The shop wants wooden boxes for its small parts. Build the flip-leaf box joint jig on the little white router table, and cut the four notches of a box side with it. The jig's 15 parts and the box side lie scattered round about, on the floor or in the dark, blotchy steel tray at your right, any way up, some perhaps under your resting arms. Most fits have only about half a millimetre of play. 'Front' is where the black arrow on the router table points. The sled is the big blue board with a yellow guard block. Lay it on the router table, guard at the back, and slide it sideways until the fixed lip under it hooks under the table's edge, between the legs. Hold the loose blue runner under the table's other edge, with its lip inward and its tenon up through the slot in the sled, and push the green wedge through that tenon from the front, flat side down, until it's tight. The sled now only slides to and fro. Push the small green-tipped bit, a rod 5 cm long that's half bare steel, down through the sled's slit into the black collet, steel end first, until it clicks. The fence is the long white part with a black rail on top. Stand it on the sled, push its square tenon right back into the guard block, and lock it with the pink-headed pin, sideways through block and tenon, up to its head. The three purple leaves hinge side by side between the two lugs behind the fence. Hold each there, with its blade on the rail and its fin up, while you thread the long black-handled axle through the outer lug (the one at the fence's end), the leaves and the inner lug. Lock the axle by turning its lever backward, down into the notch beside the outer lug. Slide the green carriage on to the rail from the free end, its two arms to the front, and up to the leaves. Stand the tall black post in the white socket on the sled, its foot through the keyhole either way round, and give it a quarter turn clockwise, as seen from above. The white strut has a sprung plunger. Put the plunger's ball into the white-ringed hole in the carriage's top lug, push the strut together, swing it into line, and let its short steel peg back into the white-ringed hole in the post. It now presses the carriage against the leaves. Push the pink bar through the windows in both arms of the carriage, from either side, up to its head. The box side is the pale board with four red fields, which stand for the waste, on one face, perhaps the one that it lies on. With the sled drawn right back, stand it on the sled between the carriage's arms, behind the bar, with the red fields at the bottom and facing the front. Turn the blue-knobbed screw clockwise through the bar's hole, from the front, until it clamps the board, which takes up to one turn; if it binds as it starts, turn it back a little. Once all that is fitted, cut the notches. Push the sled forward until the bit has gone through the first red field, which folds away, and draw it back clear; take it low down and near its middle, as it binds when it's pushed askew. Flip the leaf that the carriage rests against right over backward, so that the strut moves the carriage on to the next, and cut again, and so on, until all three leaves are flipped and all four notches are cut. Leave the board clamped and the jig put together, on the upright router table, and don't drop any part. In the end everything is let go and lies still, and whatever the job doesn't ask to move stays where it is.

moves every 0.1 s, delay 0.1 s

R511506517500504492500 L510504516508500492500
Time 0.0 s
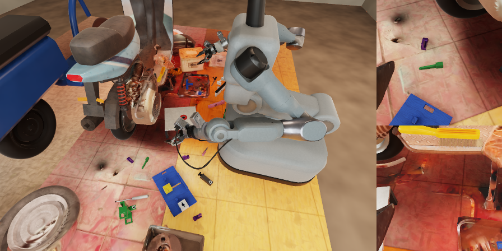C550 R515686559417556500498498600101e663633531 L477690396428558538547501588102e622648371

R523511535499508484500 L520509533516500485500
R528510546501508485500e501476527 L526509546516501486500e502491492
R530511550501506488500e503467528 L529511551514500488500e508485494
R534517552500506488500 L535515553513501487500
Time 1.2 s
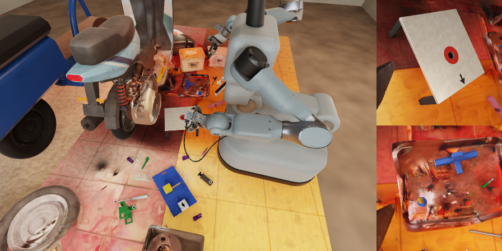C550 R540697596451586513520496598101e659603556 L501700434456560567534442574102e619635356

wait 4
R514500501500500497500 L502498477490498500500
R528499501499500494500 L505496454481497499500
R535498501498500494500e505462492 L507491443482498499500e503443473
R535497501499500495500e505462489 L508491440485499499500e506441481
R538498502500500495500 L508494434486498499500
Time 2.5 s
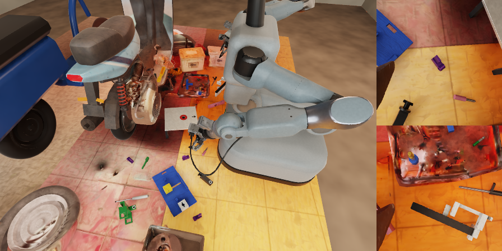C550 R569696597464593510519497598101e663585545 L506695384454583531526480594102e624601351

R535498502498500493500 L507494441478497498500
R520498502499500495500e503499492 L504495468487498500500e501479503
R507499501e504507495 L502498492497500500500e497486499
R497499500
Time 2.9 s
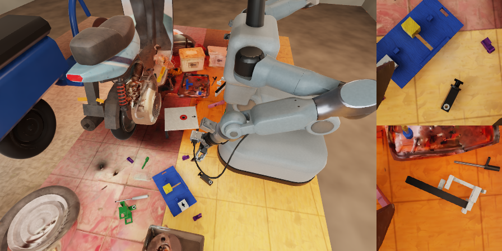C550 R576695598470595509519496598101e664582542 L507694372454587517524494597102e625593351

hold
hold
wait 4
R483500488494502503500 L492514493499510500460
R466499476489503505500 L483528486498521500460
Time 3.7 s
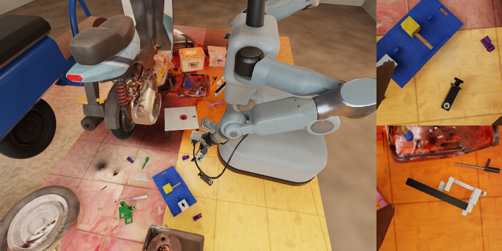C550 R574695596468595506521500598101e663584545 L506696372455587520531494595093e619592347

R457499471483503507500 L479541476498520499466
R456499471479504508500 L478547472498515499485
R459500475480505507500 L476550473498512500500e454527470
R460500474481505507500 L475550474498511500500e454530475
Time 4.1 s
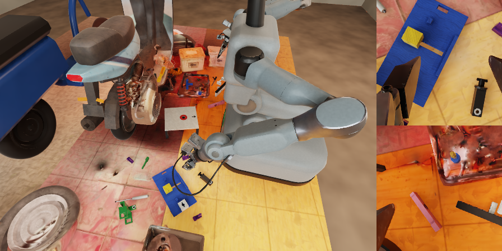C550 R552694581455587480525534591101e657588557 L495716363462588529557497582060e596597330

R460501472482504507500 L474550477499511500500
R458500473483504507500 L474550477499512499500
R457500472482504507500 L476552478498512499500
R457501472482504506500e475510529 L476553478498512500500
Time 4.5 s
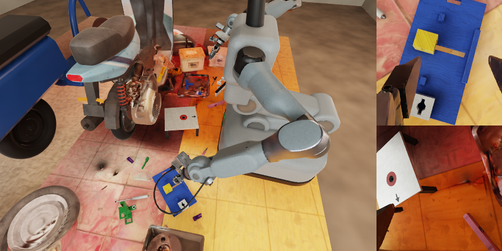C550 R536693570446575463525557578101e650592567 L485733357467588534570498572060e575604324

R457501473482504507500e471508530 L478555482498513499500
R458501472482504507500 L485547488498510499500e433511500
R478503485489503503500 L489533486496509499500e467519504
R477502485488503504500 L491530495498508500500
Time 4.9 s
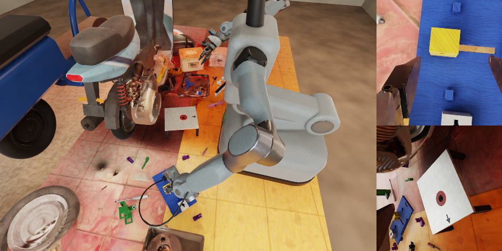C550 R521692560438560450523575562101e639597578 L480752353474589537580498559060e551611322

R464500478481505507500 L483529503499508501500
R460502472482504507500 L487524509500503501500
R463504475487503505500 L488515507
R480503485493501502500 L494506503
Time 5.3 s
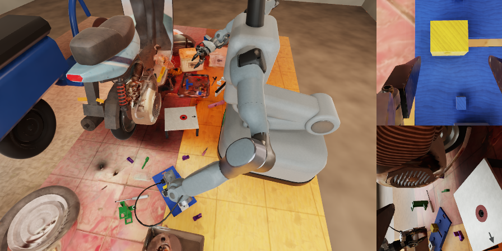C550 R504691550429539442517590540101e627599586 L475761355476589538585500553060e552624325

R496503496 L499502502
R501503502
hold
hold
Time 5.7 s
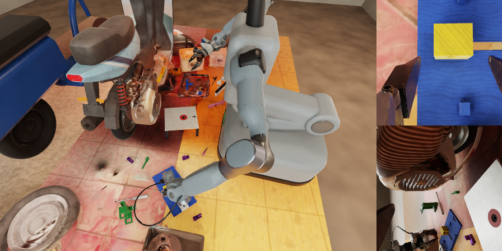C550 R503691548429538441517591538101e622599589 L475761355476589538585500553060e553627326

L497510505
L495518509
L496519511
L496512507501500500500
L496510504
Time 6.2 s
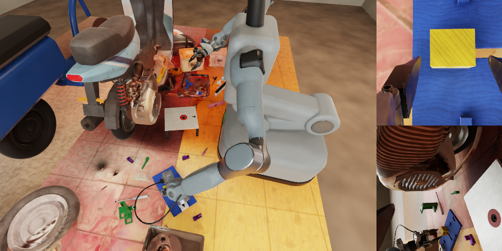C550 R503692548429538441517591538101e622599589 L473768358476589538585500553060e553634328

L497510504
L498509505
L498507504
L498506503
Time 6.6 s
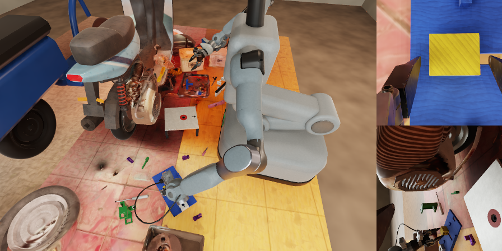C550 R503692548429538441517591538101e622599589 L472771359476589538585500553060e553638330

L498506503
L498506503
L498505503
L499504502
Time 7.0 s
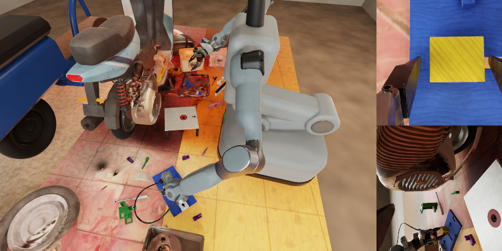C550 R503692548429538441517591538101e622599589 L472773360476589538585500553060e552640331

L500502502
hold
hold
hold
L500500501500500500460
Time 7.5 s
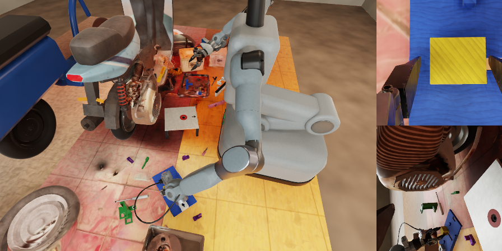C550 R503692548429538441517591538101e622599589 L472774360476589538585500553060e552641331

L500500501500500500460
L500500501500500501460
L500500501500500501460
L500500501500500500460
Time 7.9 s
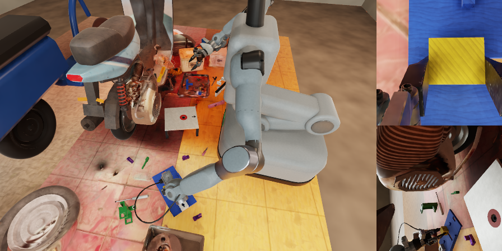C550 R503692548429538441517591538101e622599589 L472774360476589538585500553043e552640331

L500500500500500500460
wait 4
R500506493501499493500 L500485500
R500512485502497487500 L500470500
R497512474501496488500 L498455514501505501490
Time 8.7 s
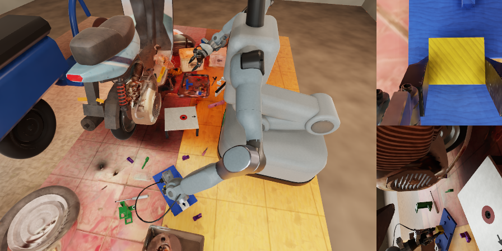C550 R504695547434547441527588540101e620599590 L473769360476589538584499554043e552635329

R497516470501496490500 L498448531501509501490
R499519468501496490500 L500456552502509501490
R500520469501497490500 L501466562502509501490
R500520469501497491500 L504473569502508500490e501502501
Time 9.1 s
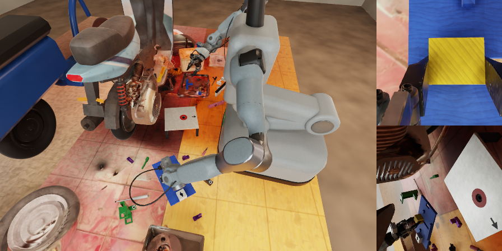C550 R502703536444557440538582543101e610599594 L473752377480589542590500544043e550624325

R500520468501497491500 L501475568501507501490e502512503
R500521469501497490500 L498474571503506501490
R501521469501496490500 L499476571502506501490
R501518474501496487500 L499479570502505501490
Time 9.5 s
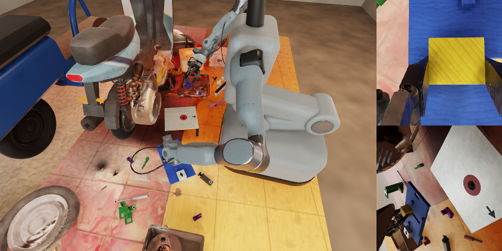C550 R501712524455565439547575546101e595599597 L474744402484589543593500537043e549630327

R502515478501496485500 L500480572503505501490
R499506488501497492500e471495500 L500482571502506501490
R497500497e488495500 L500483571502506501490
L500484572502505501490
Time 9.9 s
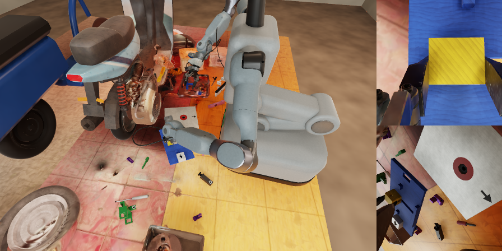C550 R502716518466571438555568548101e583598598 L475739430486588545595499530043e543642334

L500486571502505501490
L501488571502506501490
L500492564499508502490e410469523
L501497567499508501490e418480538
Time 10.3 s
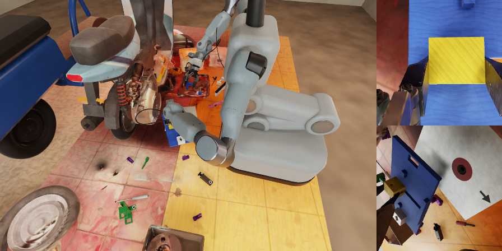C550 R502716518466571439555568548101e583598598 L476735458489587548597499525043e523645344

L500500569500509501490e430491548
L497506555500509502490
L496512541500507502490
L497518523500505501490
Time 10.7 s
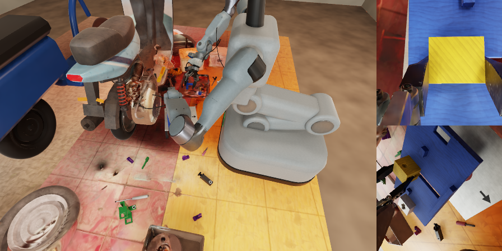C550 R502716518466571439555568548101e583598598 L477737482493587550599500513043e501642359

L498520512500504500490e485497517
L496517500e487492510
L495512499
L497505500
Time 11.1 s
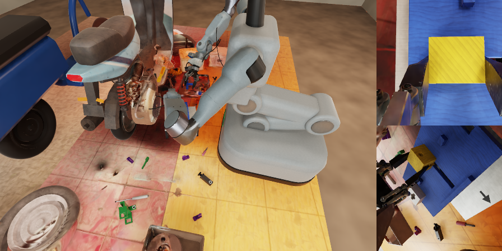C550 R502716518466571439555568548101e583598598 L477744484496587550600500509043e497643365

L498501501
hold
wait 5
Le491488503
Le481477507
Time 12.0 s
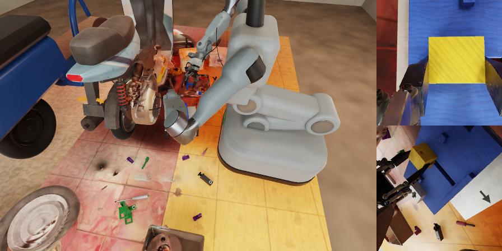C550 R502716518466571439555568548101e583598598 L477744485496586550600499510043e495641366

L498499499e478472510
L499500498e478470511
L499500498e477468514
L498501496e475464517
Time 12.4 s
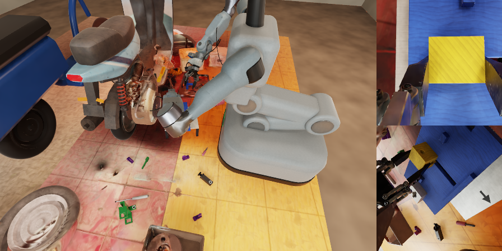C550 R502716518466571439555568548101e583598598 L478744486496586550600500508043e488633370

L496500495e475462520
L496501494e476462522
L495501494e481468519
L494501494
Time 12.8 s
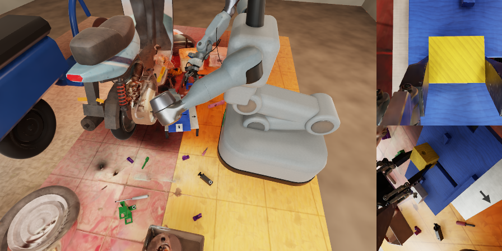C550 R502716518466571439555568548101e583598598 L478744486496586551600500508043e482625375

L495501494
L496501497
L498500499
L498500499
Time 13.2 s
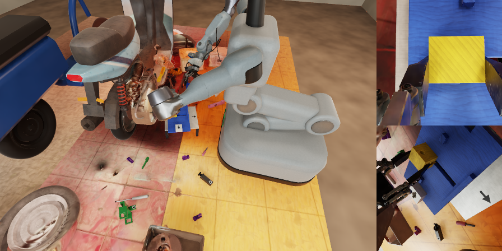C550 R502716518466571439555568548101e583598598 L477744485496586550600500509043e480621377

L498500499
hold
hold
hold
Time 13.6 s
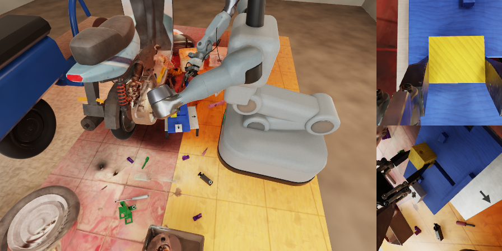C550 R502716518466571439555568548101e583598598 L477744485495587550600500509043e480620378

hold
L500502500
L501504499
L501506499
L502507499501500500490
L502507500
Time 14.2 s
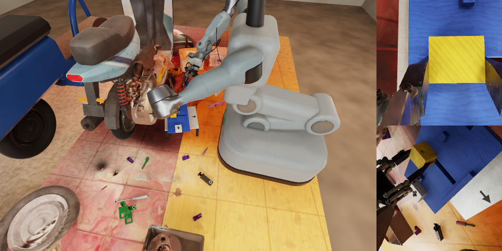C550 R502716518466571439555568548101e583598598 L476745485495586551600501509043e480621378

L502507498
L501506498
L501505500
L502506500
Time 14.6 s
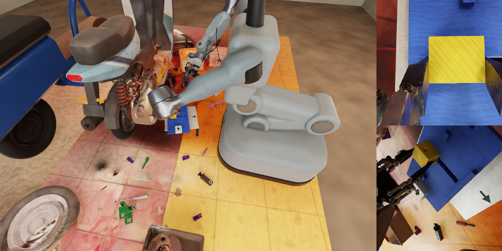C550 R502716518466571439555568548101e583598598 L476747485495586551600501509043e480622378

L502506499
L502506499
L502507500
L502506500
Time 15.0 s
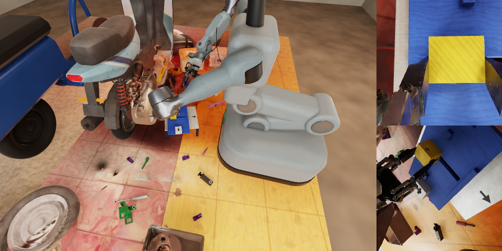C550 R502716518466571439555568548101e583598598 L476750485495586551600501510043e480623379

L502504499
L502503499
L502504500
L502505500
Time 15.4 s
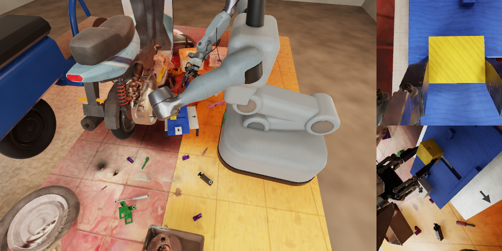C550 R502716518466571439555568548101e583598598 L476751485494586551600501510043e480624379

L502504500
L503504499
L503504499
L503503499
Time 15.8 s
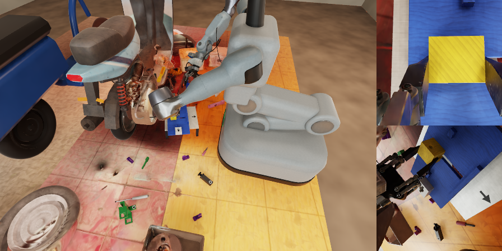C550 R502716518466571439555568548101e583598598 L476751485495586551600501510043e480625380

L503502499
L500500500
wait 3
L501500500
L502500500
L503499500
L504499500
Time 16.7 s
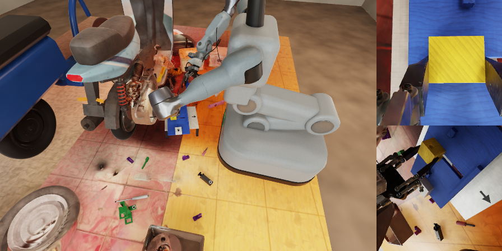C550 R502716518466571439555568548101e583598598 L476751485495586551600500509043e480625380

L503499502
L501499504
L500499506
L499499507
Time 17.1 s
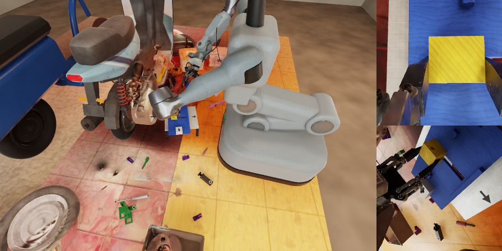C550 R502716518466571439555568548101e583598598 L477751486495586550600500509043e480625381

L499498508
L499498507
L499498507
L499498507
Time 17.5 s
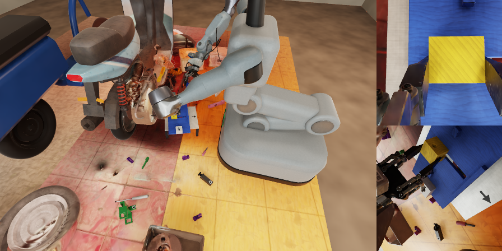C550 R502716518466571439555568548101e583598598 L477751488495586550600500509043e479625382

L499497506
L499497506
L499497506
L499497506
L499497506
L499497506
L499497506
L499497506
L499497506501500501514
L499497506501500501512
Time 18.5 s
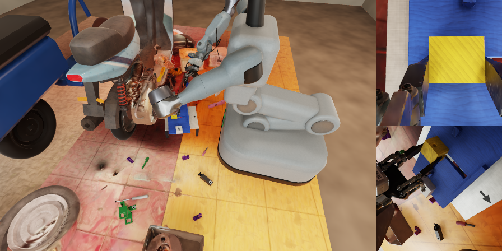C550 R502716518466571439555568548101e583598598 L477751488495587550600500509043e479625383

L499497506501500501510
hold
hold
hold
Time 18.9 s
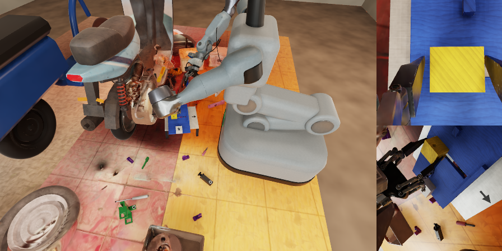C550 R502716518466571439555568548101e583598598 L477751489494586551600501509053e480624381

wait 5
L501488492
L502476485
L497470471502490501500
L496469461503480502500
L496481449503478501500
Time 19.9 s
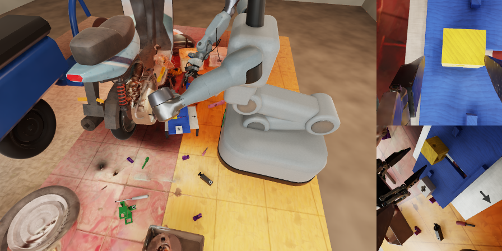C550 R502716518466571439555568548101e583598598 L474740477484585550597503525053e484620369

L495491448504480500500
L489503441503481500500
L487509441503482501500
L485514441502483501500
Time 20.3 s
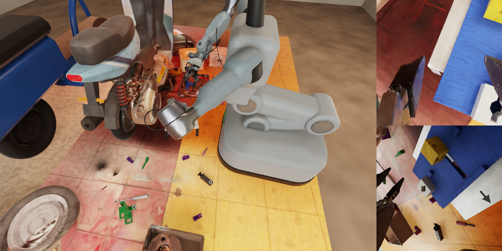C550 R502716518466571439555568548101e583598598 L468739455469582548586503551053e496618351

L484516441501484500500
L480519441501484501500
L479521442502483501500
L479525442502482501500
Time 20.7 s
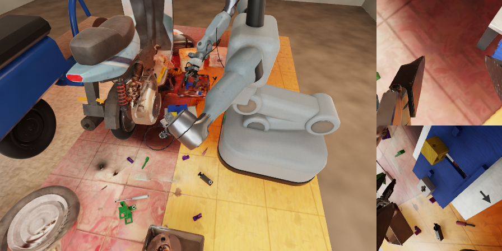C550 R502716518466571439555568548101e583598598 L460745432457579542571502570053e505618342

L476527443501482501500
L472531449502479501500
L468534454502476502500
L473533474501481502500
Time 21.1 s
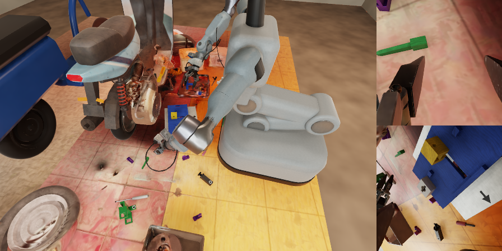C550 R502716518466571439555568548101e583598598 L449757412444577530546499589053e507622342

L478529490501486502500
L483521500501493501500
L488515500
L492507499
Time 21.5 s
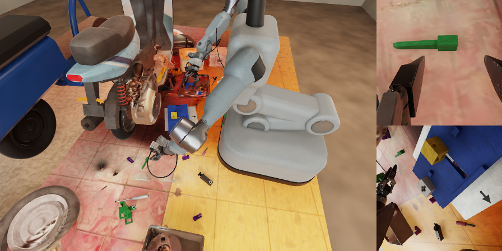C550 R502716518466571439555568548101e583598598 L442766410439576523535499594053e504630347

L497503500
hold
hold
hold
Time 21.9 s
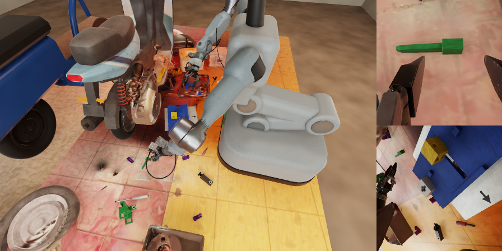C550 R502716518466571439555568548101e584598598 L441766410439576523535499594053e503631348

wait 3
R487495524505504503460
R475490548510508505460
R469485560511510506460
R470483560511510506461
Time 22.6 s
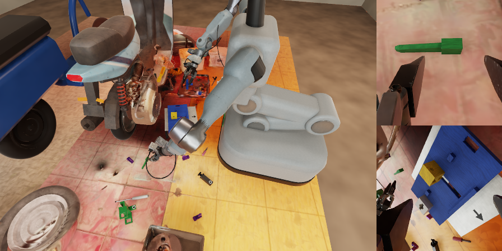C550 R495713534458575450557565550061e591597597 L441766410439576523535499594053e503631348

R473481561511510506473
R475479561510511506486
R478478562510512506500
R480478562510511506500
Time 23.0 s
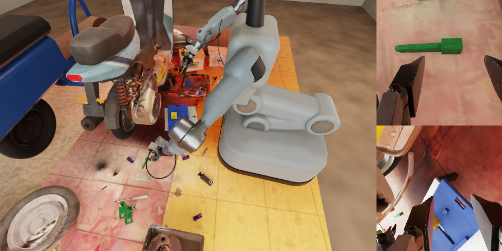C550 R486706559446578469560562551035e602598596 L441766410439576523535499594053e503631348

R483476562509512505500
R486475563509513505500
R490474563509513505500
R493474563508513505500
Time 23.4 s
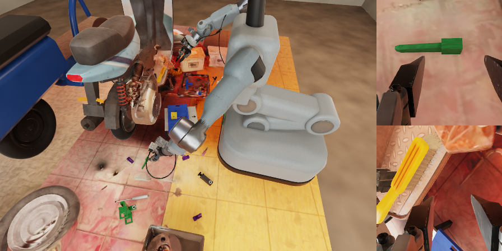C550 R481697584437577489564559548035e611600594 L441767410439576523535499594053e503631348

R496473563507513505500
R499473564507514504500
R503473564507515504500
R506472563507515505500
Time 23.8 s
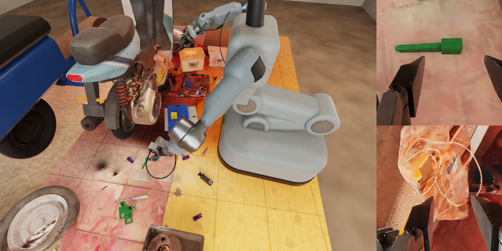C550 R480686610433573510570559541035e618603591 L441767410439576523535499594053e503631348

R511474562506516504500
R514475562505516504500
R518476561504517505500
R523478561504518504500
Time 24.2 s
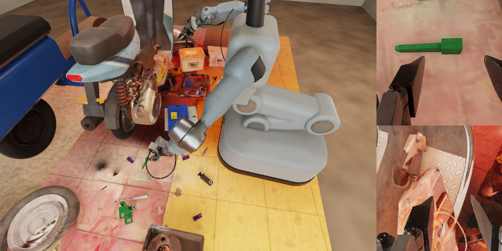C550 R486676635433568531574561528035e623606589 L441767410439576523535499594053e503631348

R528481559503518504500
R531482557502519504500
R538488556500521504500
R540491552500521505500e510514492
